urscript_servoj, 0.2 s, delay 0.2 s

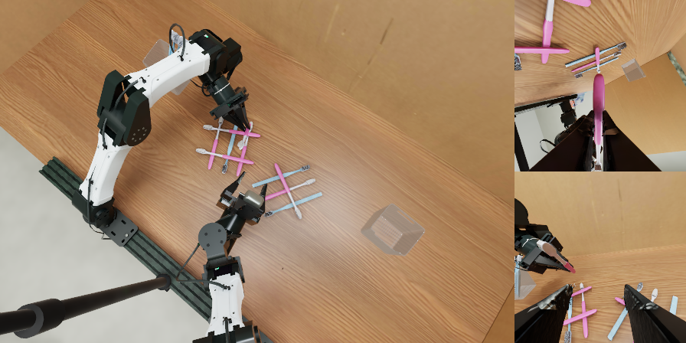R joints 53 85 20 57 40 18, 305 -37 185, 98 19 -10, 17 -96 -21, 54. L joints -3 139 120 -86 59 -43, 420 79 143, -18 -84 -51, 79 -43 43, 11. Camera 170 -147 946, 21 15 -97, 62 -79 1
servoj([0.9178, 1.4892, 0.3549, 0.9869, 0.7040, 0.3130]) # right
rq_move(114) # right
servoj([-0.0562, 2.4223, 2.1007, -1.5005, 1.0234, -0.7516]) # left
rq_move(226) # left

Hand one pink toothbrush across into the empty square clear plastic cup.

servoj([0.9172, 1.8640, 0.4958, 1.4210, 0.9030, 0.2617]) # right
rq_move(113) # right
servoj([-0.1316, 2.4180, 2.0877, -1.2093, 1.1866, -1.0893]) # left
rq_move(255) # left
